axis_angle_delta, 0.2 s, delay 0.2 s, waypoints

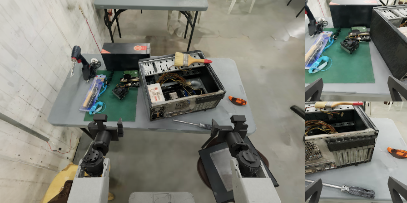R 441 -254 222, 92 -3 -39, -2 -100 2, 89. L 445 249 235, 93 -1 -38, -1 -100 0, 89. Base. Head 0 58. Camera 160 59 839, 53 0 -85, 0 -100 -1

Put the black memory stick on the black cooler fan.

right position: 0.0 0.0 -0.1; rotation: 0.30 0.95 -0.04 0.1; gripper: 8.9
base: 3.0 0.3 0.1
